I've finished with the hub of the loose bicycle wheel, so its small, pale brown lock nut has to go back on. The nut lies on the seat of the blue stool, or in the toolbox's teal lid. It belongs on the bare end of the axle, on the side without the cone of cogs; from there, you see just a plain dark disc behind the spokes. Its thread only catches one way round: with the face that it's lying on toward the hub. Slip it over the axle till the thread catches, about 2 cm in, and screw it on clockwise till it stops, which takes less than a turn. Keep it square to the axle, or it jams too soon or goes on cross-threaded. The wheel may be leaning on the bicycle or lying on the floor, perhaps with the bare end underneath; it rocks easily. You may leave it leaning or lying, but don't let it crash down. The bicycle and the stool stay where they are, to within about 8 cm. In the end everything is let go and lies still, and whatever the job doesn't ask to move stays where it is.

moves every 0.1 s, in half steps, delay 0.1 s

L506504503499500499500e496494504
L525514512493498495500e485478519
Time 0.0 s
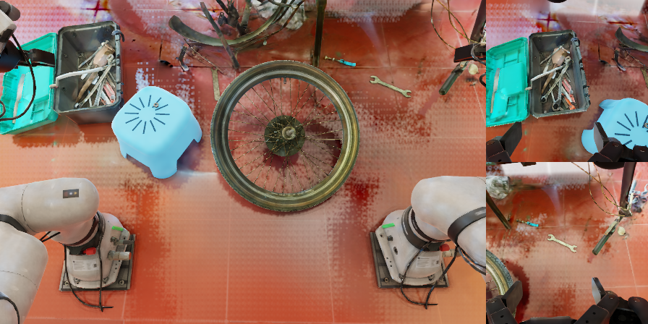C567 R642665389499587550600500501089e628622236 L372666387500587549600499503089e396617238

L554530523483496491500e467454541
L582542536476494489500e455434566
L603552538472492490500e454426586
L619564531469490493500e461428599
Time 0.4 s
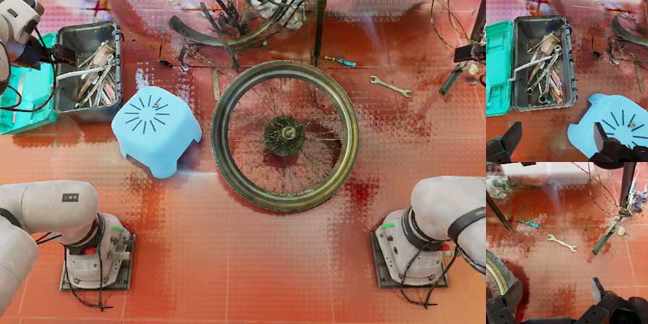C567 R642665389499587550600500501089e628622236 L387675392504593536600493507089e391609249

L632572522466490496500e470434612
L637576509468490497500e480442620
L635578498469490502500e494454617
L625574485473492503500e505468605
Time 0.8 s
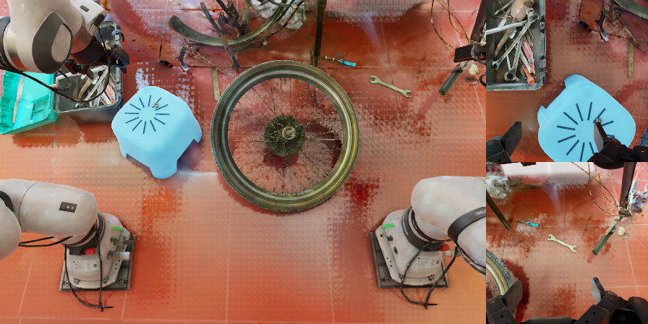C567 R642665389499587550600500501089e628622236 L415692394503599513599495516089e387597270

L607564480477494505500e514478591
L580548477483494505500e515488566
L546528485490496504500e510494537
L516508494e502498511
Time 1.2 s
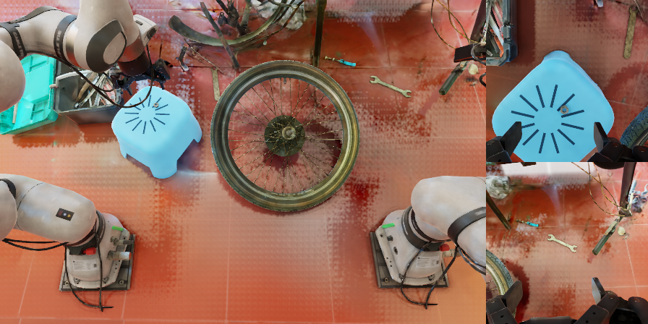C567 R642665389499587550600500501089e628622236 L433703390500600500598500520089e388593285

hold
hold
hold
hold
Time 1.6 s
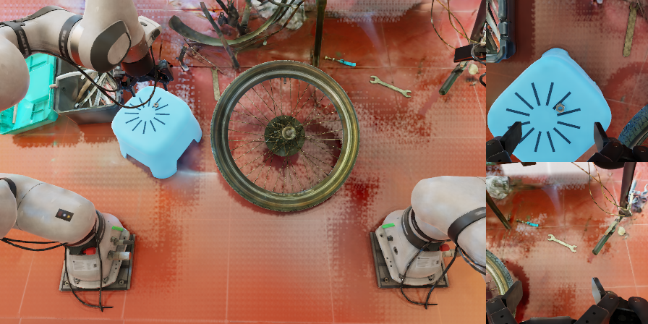C567 R642665389499587550600500501089e628622236 L433703390500600500598500520089e389593287

L499520499500504500460
L499540499500506500460
L500536503500502500460
L501528504500502500460
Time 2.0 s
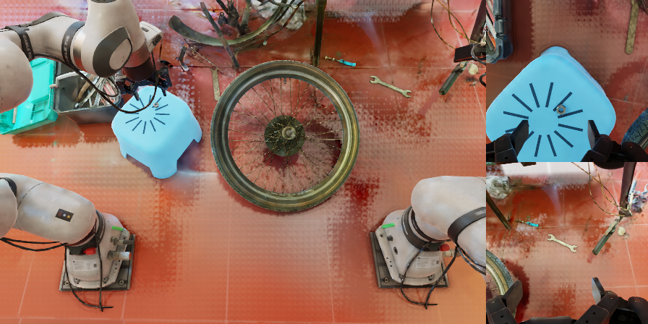C567 R642665389499587550600500501089e628622236 L433709390500600499598500518066e389593288

L500522503500504500462
L500530500501504499472
L500526503501502499482
L501516501500500500492
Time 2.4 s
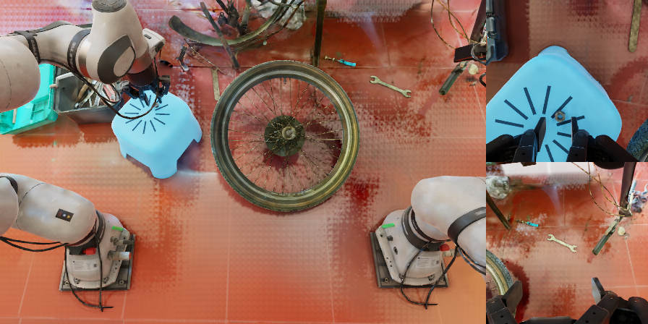C567 R642665389499587550600500501089e628622236 L432714390500600500599500515028e390593291

L501514501
L503516503
L503512503
L501512501
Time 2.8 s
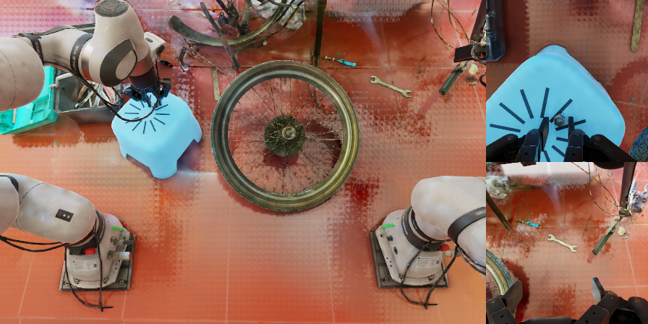C567 R642665389499587550600500501089e628622236 L433716390500600499599500515028e391593293

L501512501
L500510503
L500504503
hold
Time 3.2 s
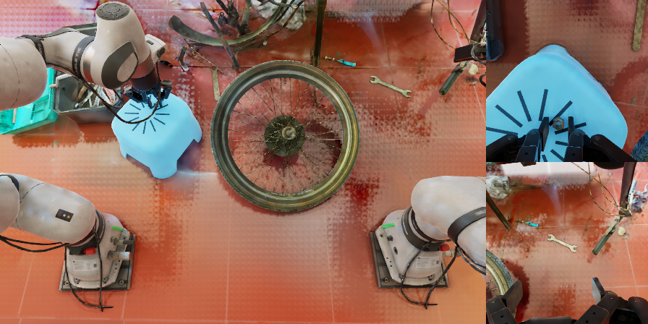C567 R642665389499587550600500501089e628622236 L433718390500600499599500515028e391592294

hold
L500500500501500501472
L500500500501500501472
L500500500500500500475
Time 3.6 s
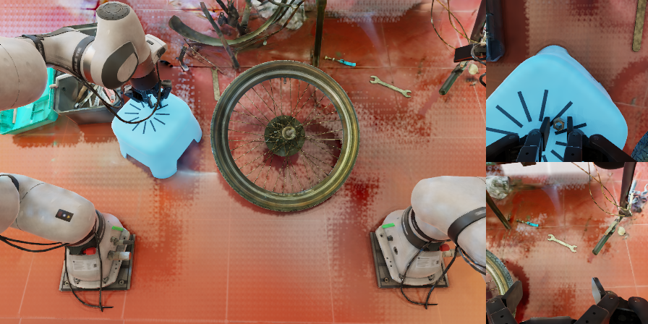C567 R642665389499587550600500501089e628622236 L433718390499600500599501516016e391592294

L500500500500500500484
L500500500500500500485
L500500500500500500485
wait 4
L500490500
L500480500
L500438500
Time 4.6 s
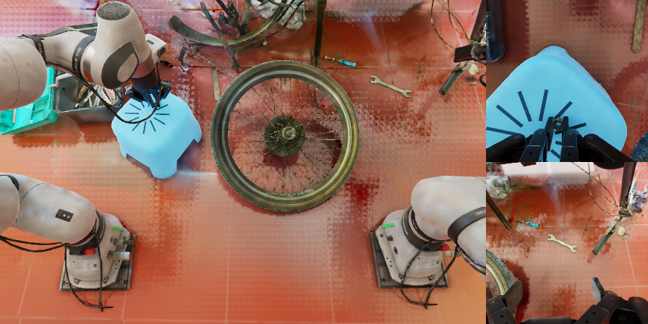C567 R642665389499587550600500501089e628622236 L433716390499600500599501516015e390593292

L500404500
L500428497
L499482496
L500518500
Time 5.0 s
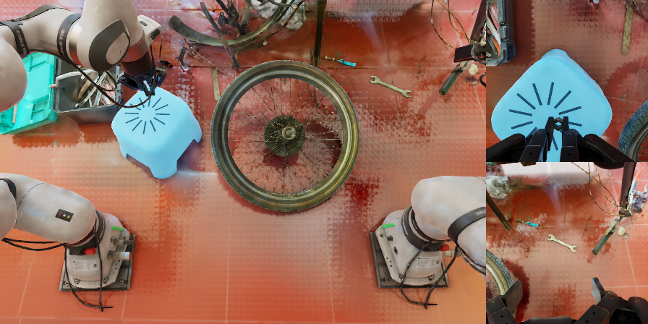C567 R642665389499587550600500501089e628622236 L432703389499600500599501516015e388593286

L501506504
L501494501
hold
hold
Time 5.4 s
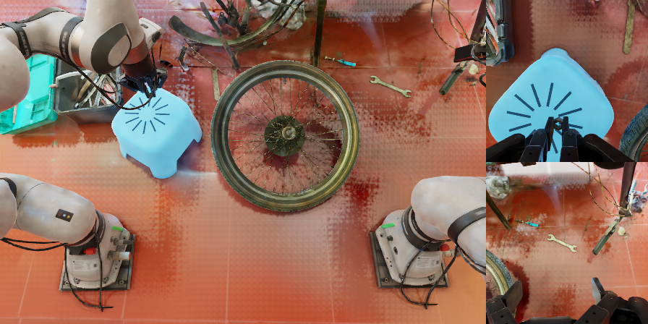C567 R642665389499587550600500501089e628622236 L433704390499600500599501516015e389593287

hold
L511500503501504501490e503500509
L543498512501514507490e512498530
L590494520504524516490e526496560
L639496524506532521490e546500591
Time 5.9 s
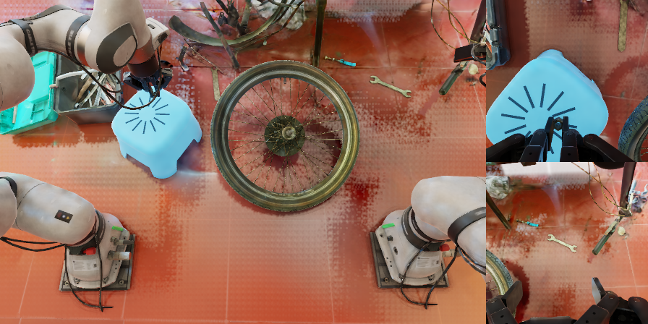C567 R642665389499587550600500501089e628622236 L446703392493600502600507502015e394593295

L678500515509538524490e564508601
L707506499513542523490e584518599
L729510476516544520490e600532593
L738516448518542513490e608544578
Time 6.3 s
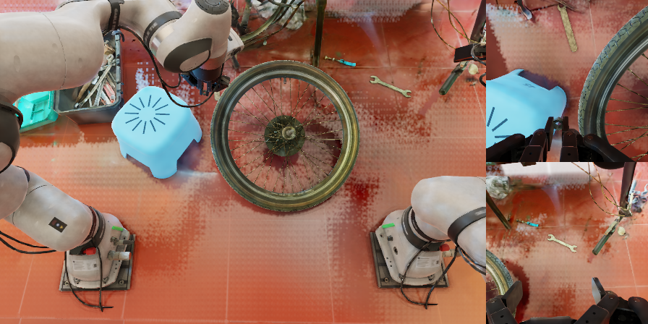C567 R642665389499587550600500501089e628622236 L485705390482597514594521474015e407597310

L728522425518538508490e611552558
L704524414517532503490e606556538
L667522416514526501490e590554523
L624518431510518499490e569546512
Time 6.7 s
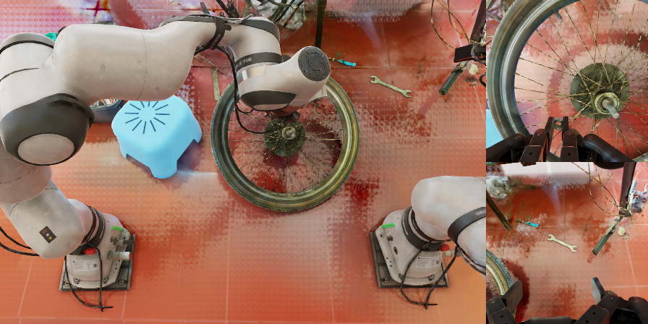C567 R642665389499587550600500501089e628622236 L529711371485594529584528453015e427606320

L569510460506508497490e538528506
L523500492e511510503
L501496504
L498496504
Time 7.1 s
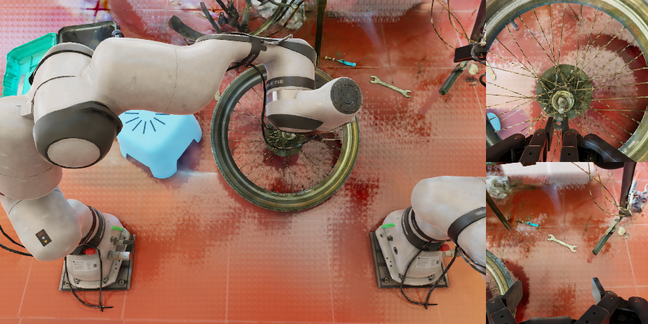C567 R642665389499587550600500501089e628622236 L538712366487594532582528451015e434611321

hold
hold
hold
hold
hold
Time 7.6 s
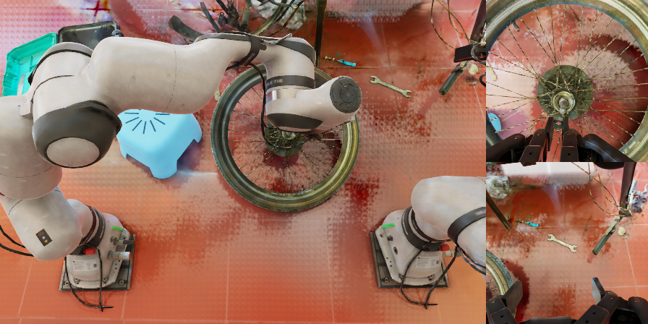C567 R642665389499587550600500501089e628622236 L538712366487594532582528450015e434611322

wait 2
L503520506501502499490
L502536511
L505540512502500496490
L504526513
L500514508
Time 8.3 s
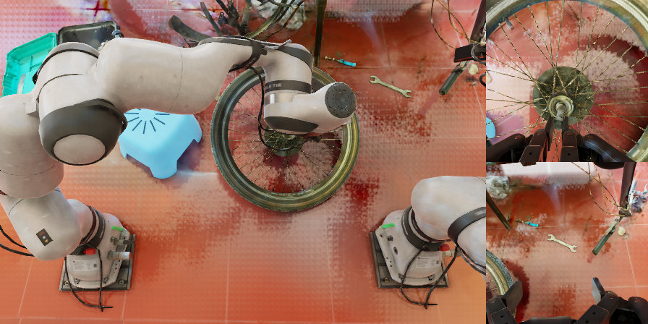C567 R642665389499587550600500501089e628622236 L538718368489594533583527450015e435612323

L498516507
L501520507
L503514506
L503510503
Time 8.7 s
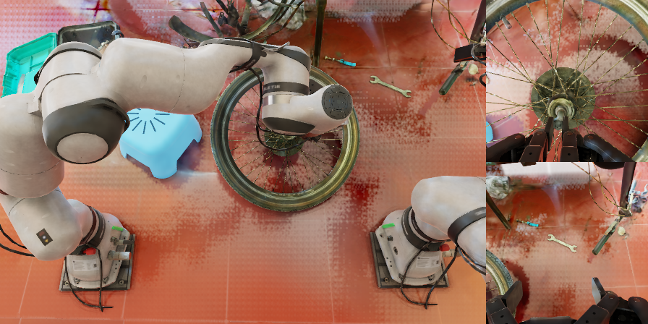C567 R642665389499587550600500501089e628622236 L538721369489594533583527450015e435613324

L501508504
L501510504
L501510504
L501508504
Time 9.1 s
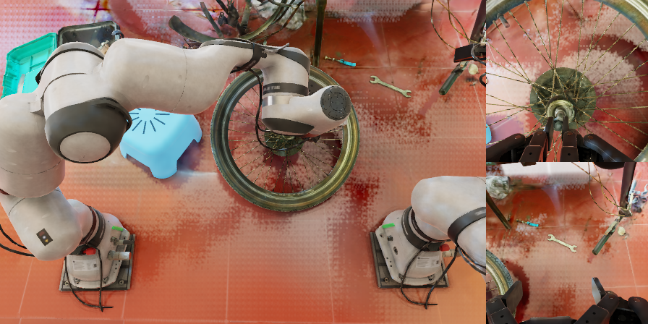C567 R642665389499587550600500501089e628622236 L538723369489594533583527450015e436614324

L501508504
L501508504
L501508504
L500506503
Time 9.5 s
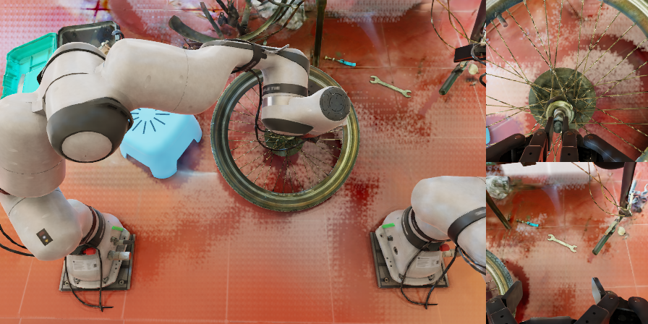C567 R642665389499587550600500501089e628622236 L538724370490594534578529445015e436614325

L500506503
L500506503
L500506503
L500506503
L500504503
L500504503
L499504501
L500504503
L499504501
L499504501
L499504501
L499504501
L499506501
L499506501
L499506501494546517490
L499506501490590534490
L499504501487604539490
L499504501487600536490
L499504501491560522490
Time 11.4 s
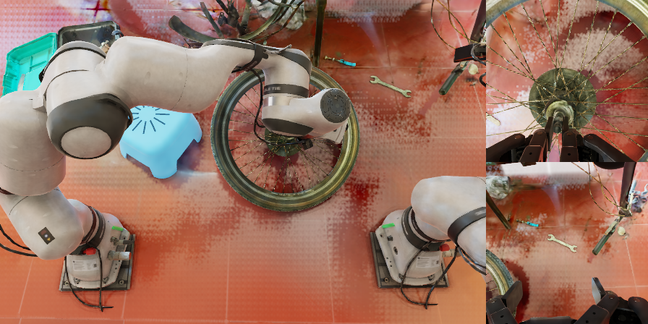C567 R642665389499587550600500501089e628622236 L538724369489593534521536409015e436615327

L499506501491562522490
L499504501490592534490
L500504500487602536490
L499502499487598536490
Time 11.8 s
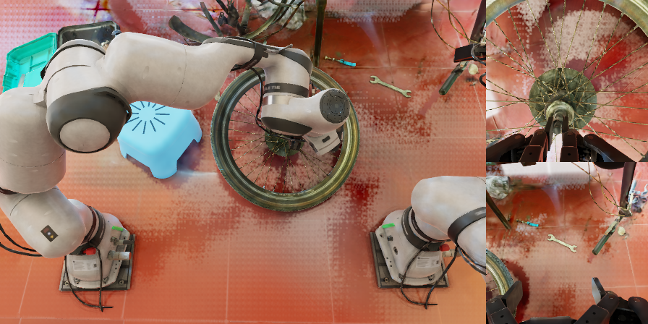C567 R642665389499587550600500501089e628622236 L538725369490593534450525417015e435615329

L499500499492558521490
L499500499492560524490
L500500500490592534490
L500500500486604538490
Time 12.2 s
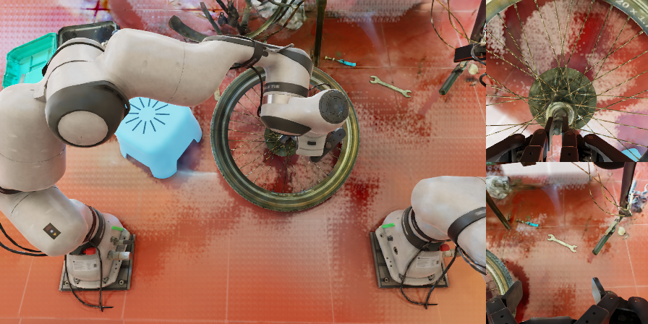C567 R642665389499587550600500501089e628622236 L538725368489593535414509450015e434616332

L500500500486600535490
L500500500491562522490
L499500499492562524490
L499500499490592534490
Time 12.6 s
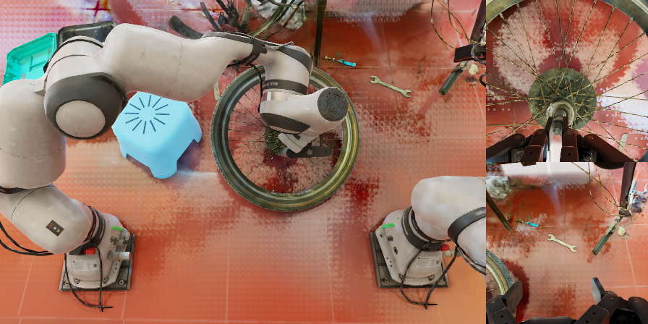C567 R642665389499587550600500501089e628622236 L537725368490594534403483517016e433617335

L499500499489602538490
L500500500489598535490
L499500499494560522490
L499500499491562522490
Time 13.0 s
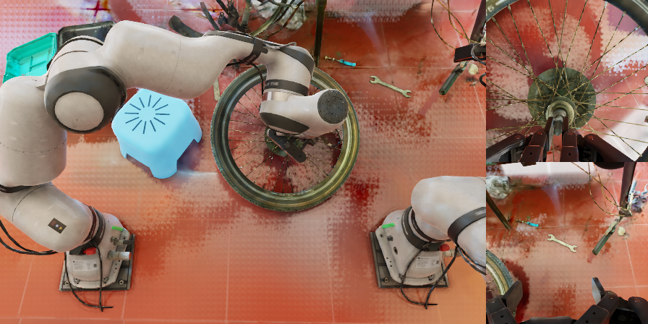C567 R642665389499587550600500501089e628622236 L537725368490594534430469565015e432619338

L499500499489592535490
L499498499491560522490
L500498500495516507490
hold
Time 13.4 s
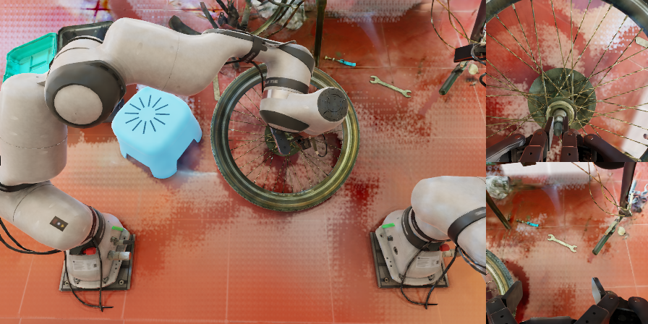C567 R642665389499587550600500501089e628622236 L536725369490594533466466588015e431620340

hold
hold
L499498499501500501521
L499498499500500500521
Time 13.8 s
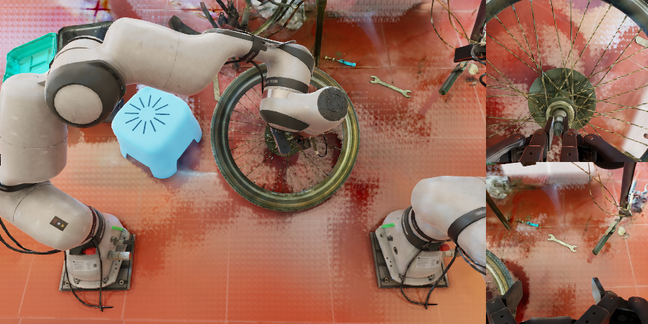C567 R642665389499587550600500501089e628622236 L536725368490594533466466588015e431620340

L500498500500500500521
L500498500500500500512
L500498500
hold
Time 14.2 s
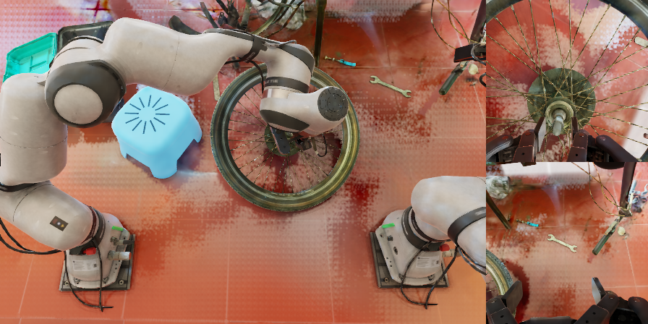C567 R642665389499587550600500501089e628622236 L536725369490594533466465588036e431620340

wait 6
L502488496
L503476492
L505448482
L507430475
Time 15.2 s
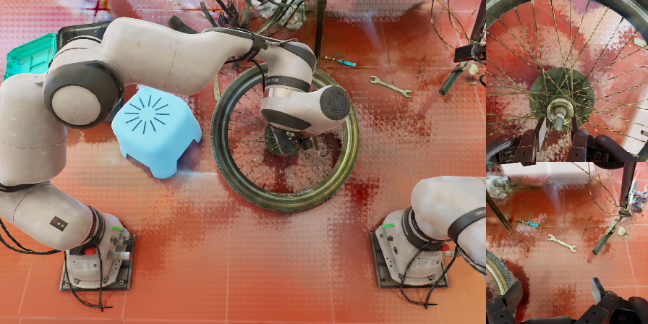C567 R642665389499587550600500501089e628622236 L537720367490594533466466587036e431618338

L507416469
L507416469
L503454483
L500490497
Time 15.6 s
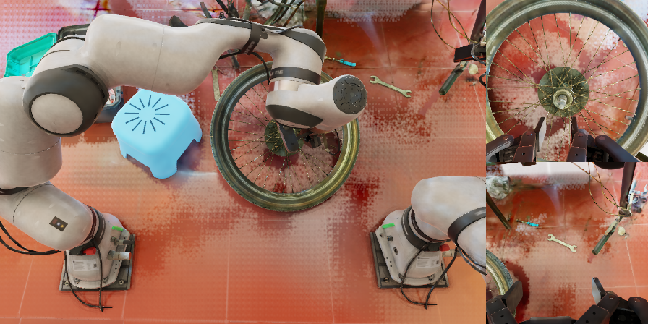C567 R642665389499587550600500501089e628622236 L539703361490594534466465587036e429614334

L498512504
L501506504
L500496503
hold
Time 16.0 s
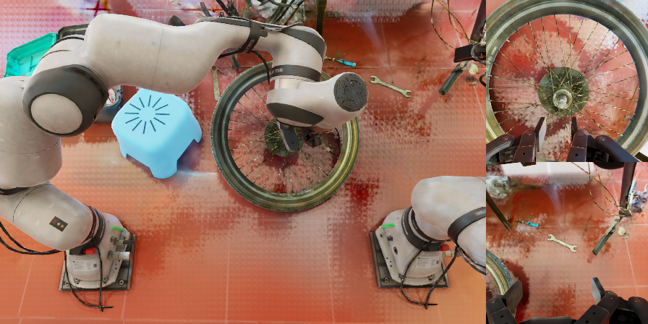C567 R642665389499587550600500501089e628622236 L539705361490594533466466588036e429614334

hold
hold
hold
hold
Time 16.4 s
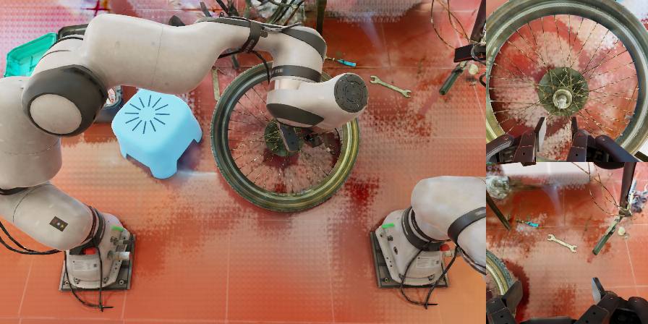C567 R642665389499587550600500501089e628622236 L538705361490594533466465588036e429614333

hold
hold
hold
hold
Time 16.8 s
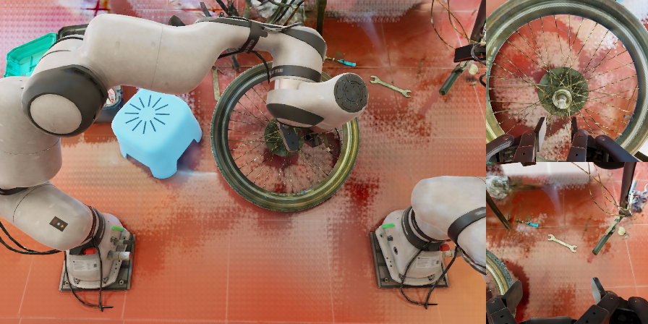C567 R642665389499587550600500501089e628622236 L538705362490594533466465588036e429614333

hold
hold
hold
hold
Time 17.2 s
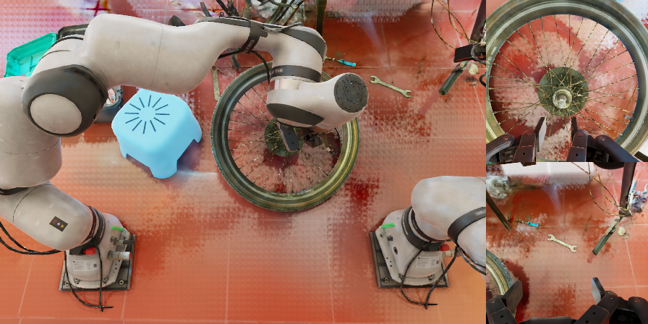C567 R642665389499587550600500501089e628622236 L539705362490594533466465588036e429614333

done
